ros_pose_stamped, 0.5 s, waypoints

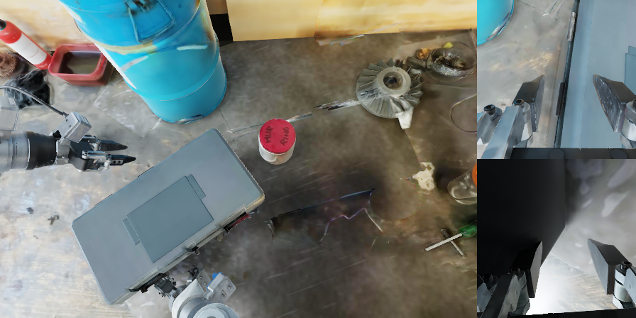R 190 71 62, 15 63 -76, -68 -49 -55, 44. L 483 109 257, 22 -56 -80, -68 -68 29, 45. Camera 293 -206 837, 29 10 -95, 2 -99 -10
right_pose: {position: {x: 0.1899, y: 0.0705, z: 0.0616}, orientation: {x: -0.862, y: 0.371, z: 0.059, w: 0.342}}
right_gripper: {position: 0.0445}
left_pose: {position: {x: 0.4834, y: 0.1086, z: 0.2566}, orientation: {x: 0.890, y: -0.325, z: 0.213, w: 0.238}}
left_gripper: {position: 0.0450}

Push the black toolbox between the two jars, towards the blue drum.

right_pose: {position: {x: 0.2200, y: 0.0976, z: 0.0796}, orientation: {x: -0.835, y: 0.405, z: 0.055, w: 0.368}}
right_gripper: {position: 0.0462}
left_pose: {position: {x: 0.4637, y: 0.1611, z: 0.2510}, orientation: {x: 0.900, y: -0.286, z: 0.240, w: 0.227}}
left_gripper: {position: 0.0461}
